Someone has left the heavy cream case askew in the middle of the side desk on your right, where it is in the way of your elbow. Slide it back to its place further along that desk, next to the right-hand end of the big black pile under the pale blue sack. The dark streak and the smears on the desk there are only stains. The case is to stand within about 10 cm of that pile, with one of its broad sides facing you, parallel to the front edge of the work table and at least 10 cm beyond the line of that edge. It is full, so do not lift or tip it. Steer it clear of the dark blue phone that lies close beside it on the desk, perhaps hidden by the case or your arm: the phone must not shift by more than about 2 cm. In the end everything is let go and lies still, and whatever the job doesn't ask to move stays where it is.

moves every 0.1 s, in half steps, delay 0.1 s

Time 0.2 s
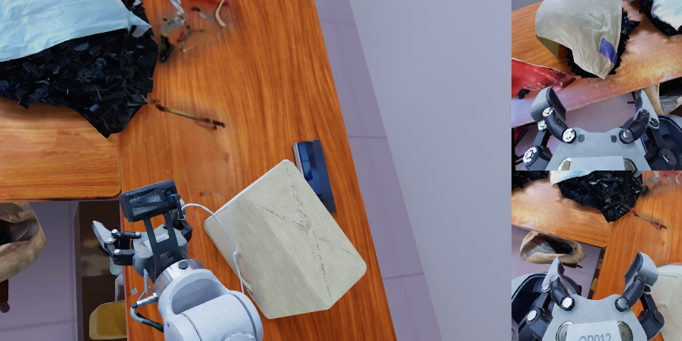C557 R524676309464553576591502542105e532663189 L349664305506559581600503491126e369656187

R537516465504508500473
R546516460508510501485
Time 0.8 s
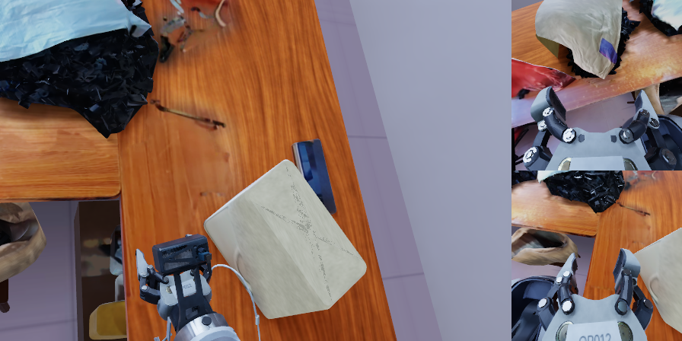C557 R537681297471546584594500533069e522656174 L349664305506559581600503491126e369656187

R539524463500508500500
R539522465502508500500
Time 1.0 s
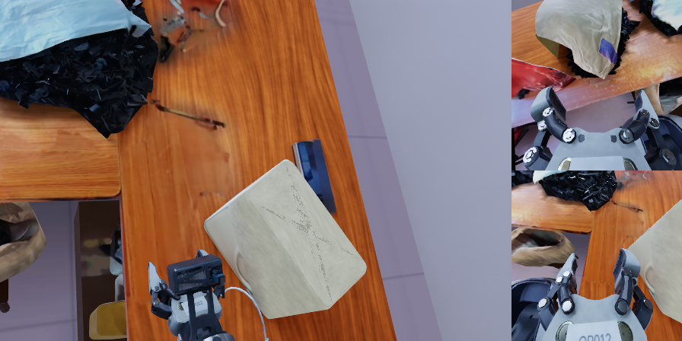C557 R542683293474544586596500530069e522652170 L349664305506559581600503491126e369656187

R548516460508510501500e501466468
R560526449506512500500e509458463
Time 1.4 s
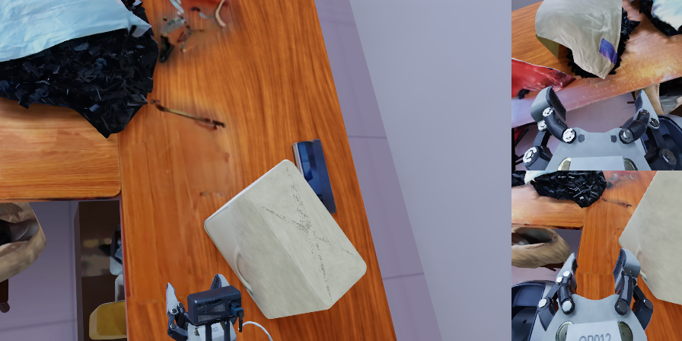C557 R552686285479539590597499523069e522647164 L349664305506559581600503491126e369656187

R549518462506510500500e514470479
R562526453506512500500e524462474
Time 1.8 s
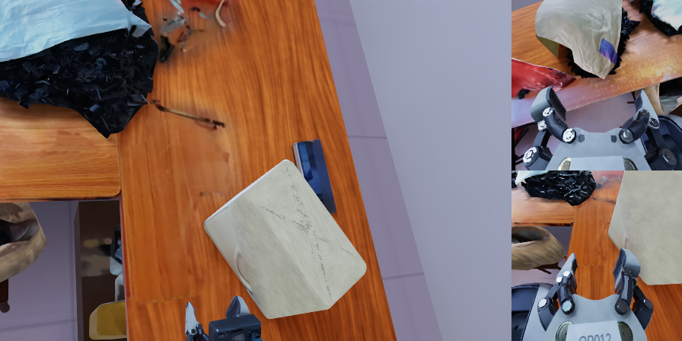C557 R560689279484534593598498517069e525642161 L349664305506559581600503491126e369656187

R551516466508510501500e523480490
R566522459508512501500e531476491
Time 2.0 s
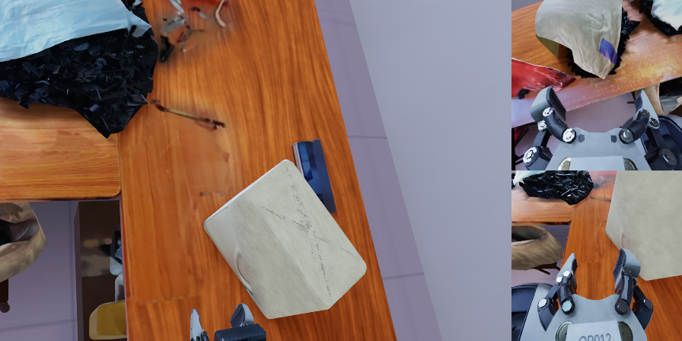C557 R564690277486531594599498515069e526641160 L349664305506559581600503491126e369656187

R539522469
R540518475502506502500
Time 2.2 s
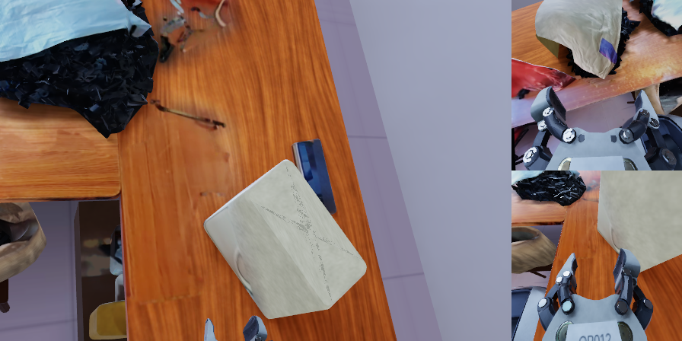C557 R570692273490529595599498511069e528639160 L349664305506559581600503491126e369656187

R556514477508510503500
R571520472508512501500e538492505
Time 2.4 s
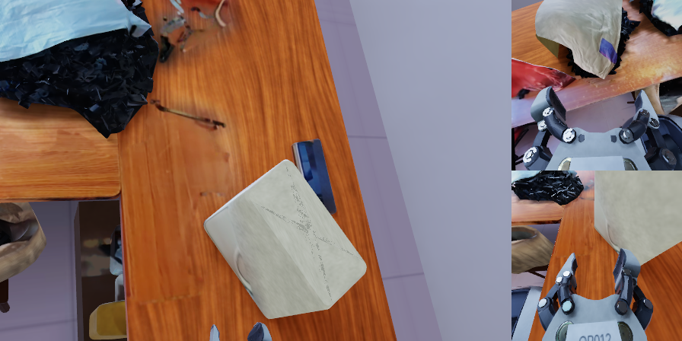C557 R575693270492526596600499508069e530639160 L349664305506559581600503491126e369656187

R544514484504508500500e538482501
R545514494502506500500
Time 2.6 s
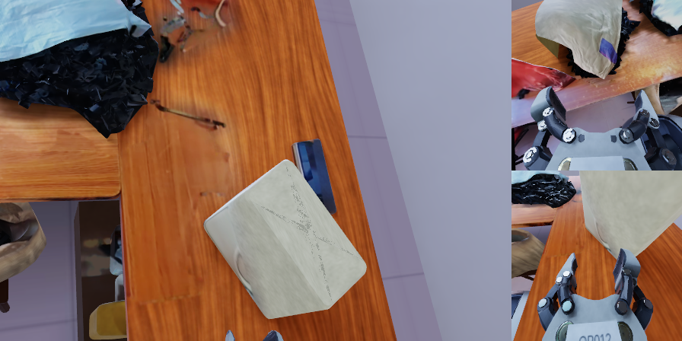C557 R580694269495523597600499505069e533639161 L349664305506559581600503491126e369656187

R560512503506508500500
R570510506508508501500
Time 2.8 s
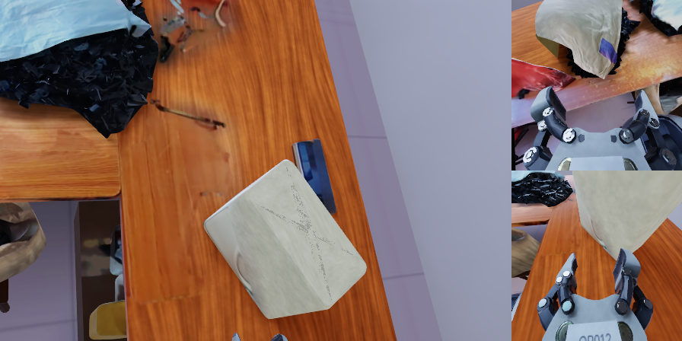C557 R584696268497522597600499503069e536639162 L349664305506559581600503491126e369656187

R559506515504504500500e548504524
R548506520e550496522
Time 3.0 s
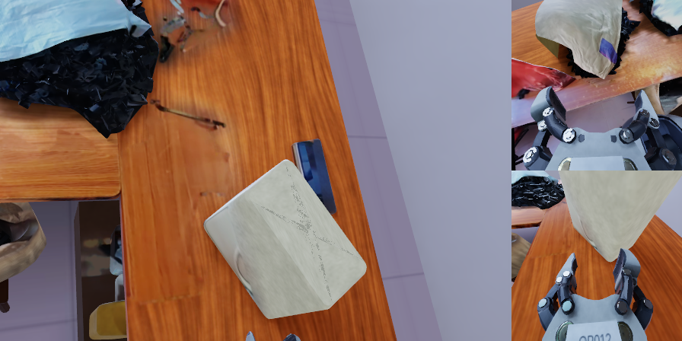C557 R591696269500520598600499500069e540640164 L349664305506559581600503491126e369656187

R535506519
R527506510
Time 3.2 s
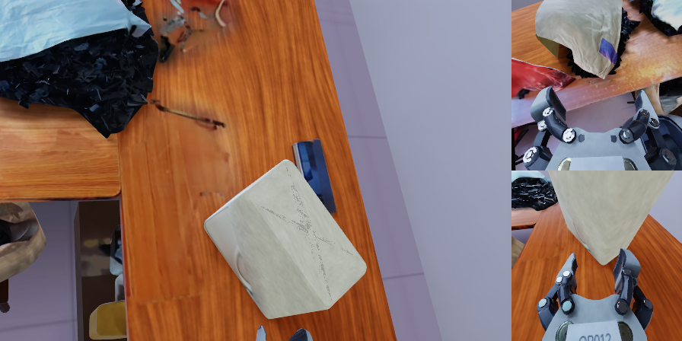C557 R596697271500520598600499500069e544640167 L349664305506559581600503491126e369656187

R519502516
R514500519e525494512
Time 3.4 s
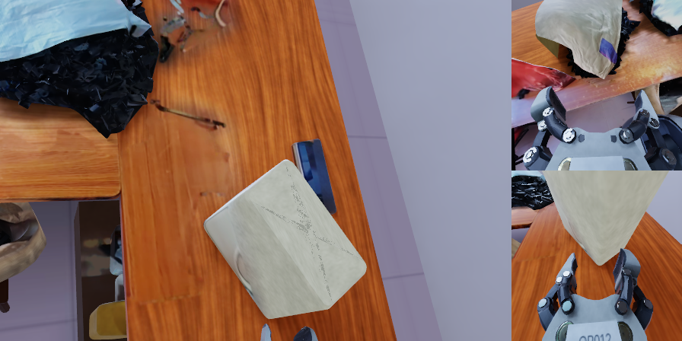C557 R598697273500520598600499500069e547640169 L349664305506559581600503491126e369656187

R510500519e525490510
R505504510
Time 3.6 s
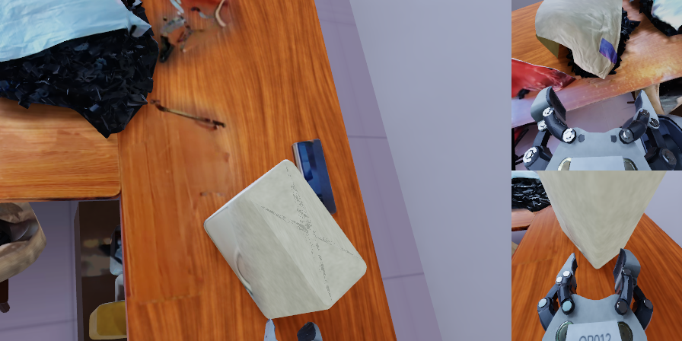C557 R599697275500520598600499500069e549640169 L349664305506559581600503491126e369656187

R505504506
R505502510
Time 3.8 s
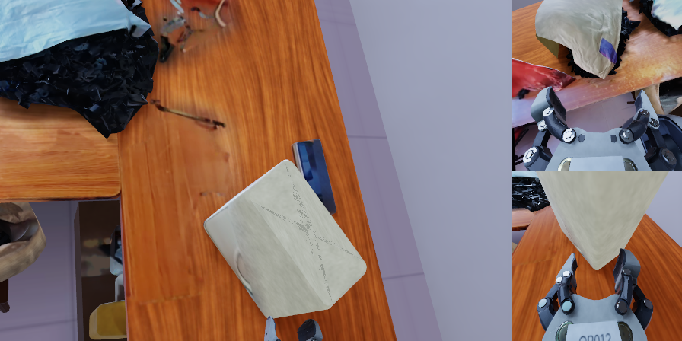C557 R600697275500520598600499500069e550640170 L349664305506559581600503491126e369656187

R505500512
R507500513
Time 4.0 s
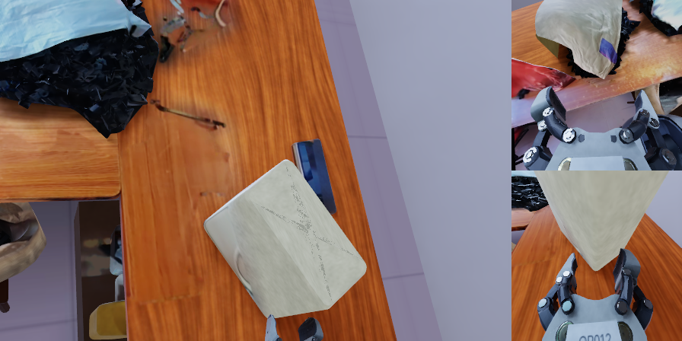C557 R600697276500520598600499500069e551640171 L349664305506559581600503491126e369656187

R505500506e516492505
R502500504e512490501
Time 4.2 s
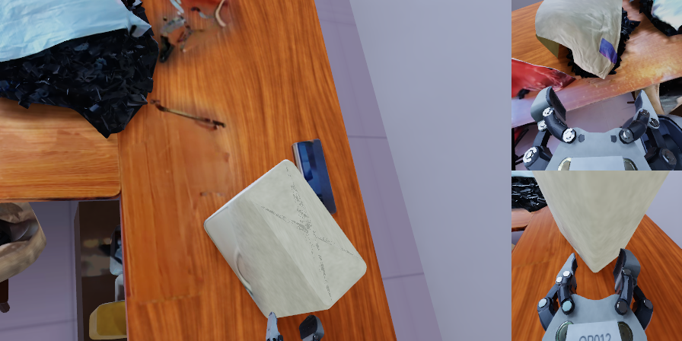C557 R601697278500520598600499500069e551640171 L349664305506559581600503491126e369656187

hold
hold
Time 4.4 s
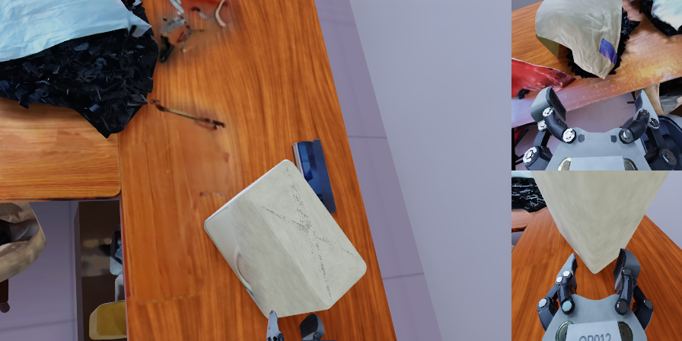C557 R601697278500520598600499500069e552639171 L349664305506559581600503491126e369656187

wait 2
R505502510
R508502523500498502500
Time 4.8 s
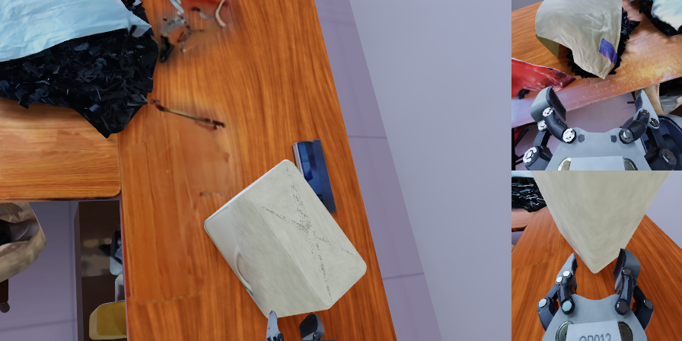C557 R601698278500520598600499500069e553639172 L349664305506559581600503491126e369656187

R508502527
R504502522
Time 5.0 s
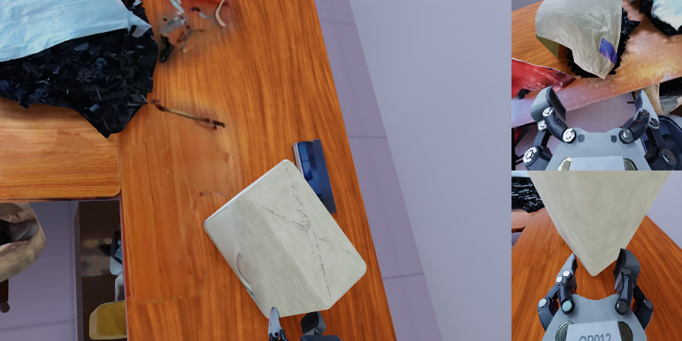C557 R602698280499520598600500501069e554640173 L349664305506559581600503491126e369656187

R501502516
R501500514
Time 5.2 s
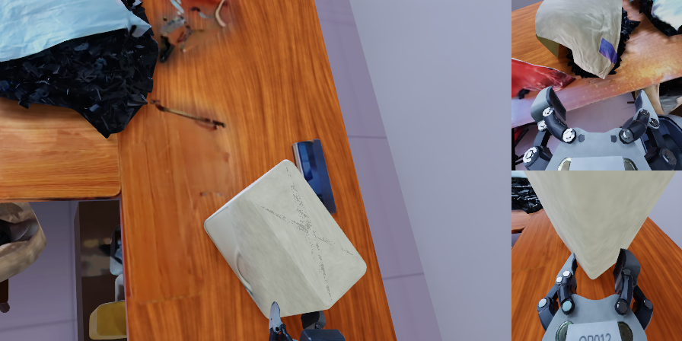C557 R602698282499520598600500501069e555640175 L349664305506559581600503491126e369656187

R499500514
R497500514
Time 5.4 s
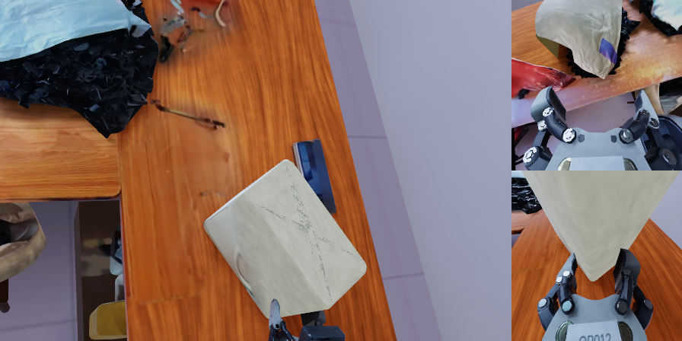C557 R602698283499520598600500501069e555641175 L349664305506559581600503491126e369656187

R493500515e509496507
R490498519e511496507
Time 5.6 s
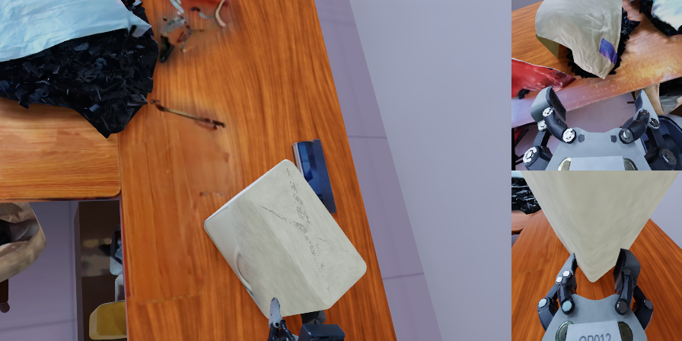C557 R602698284500520598600500500069e555641175 L349664305506559581600503491126e369656187

R486498523502496498500
R482496527
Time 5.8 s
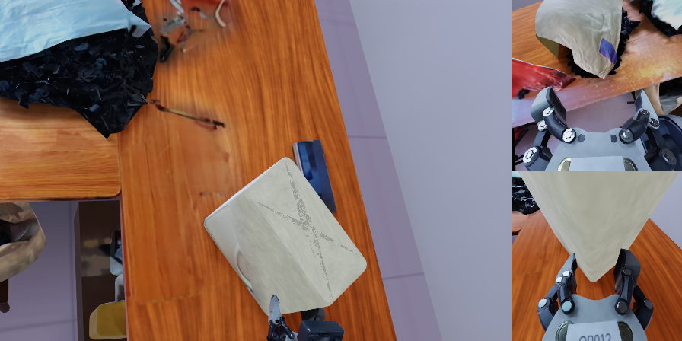C557 R602698285500520598600500500070e556640176 L349664305506559581600503491126e369656187

R477496534
R472496542
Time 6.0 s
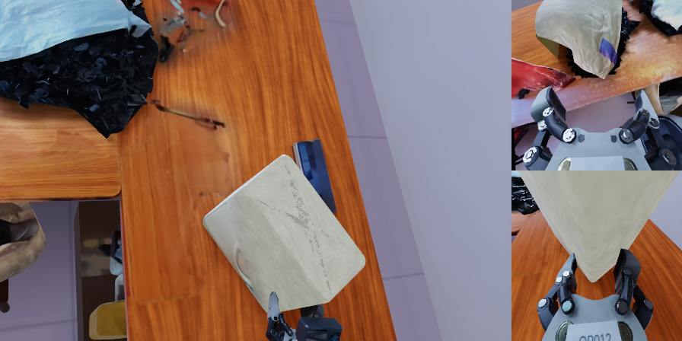C557 R602699287500520598600499500070e556641177 L349664305506559581600503491126e369656187

R468494546502494502500
R466494547502492502500
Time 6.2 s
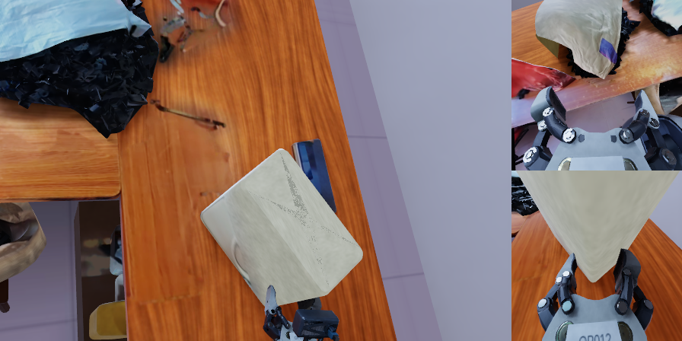C557 R600699291500521598600499500070e557642178 L349664305506559581600503491126e369656187

R468494547502492500500
R468492547502494500500
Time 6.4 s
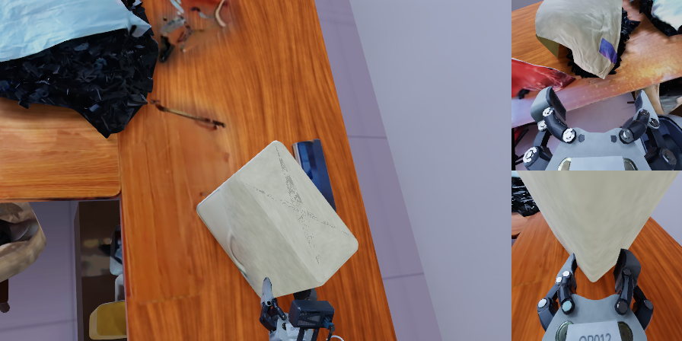C557 R598699294499521598600499501070e557643179 L349664305506559581600503491126e369656187

R468492547502494502500
R468492547504494502500
